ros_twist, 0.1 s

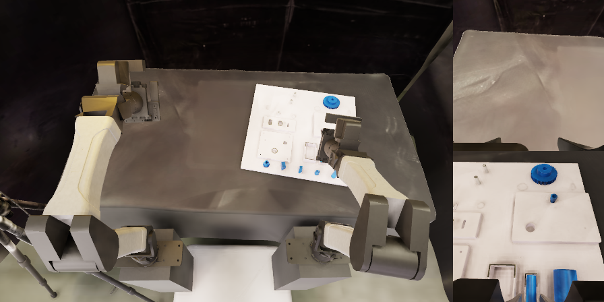R 291 -303 41, 69 -14 -71, -20 -98 0, 23. L 333 248 212, 72 0 -69, 0 -100 0, 73. Camera -145 14 821, 51 0 -86, -1 -100 -1

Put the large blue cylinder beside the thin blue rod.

right_twist: {linear: {x: -0.044, y: -0.047, z: 0.077}, angular: {x: 0.01, y: 0.02, z: -0.05}}
right_gripper: {position: 0.024}
left_twist: {linear: {x: 0.000, y: 0.000, z: 0.000}, angular: {x: 0.00, y: 0.00, z: 0.00}}
left_gripper: {position: 0.073}
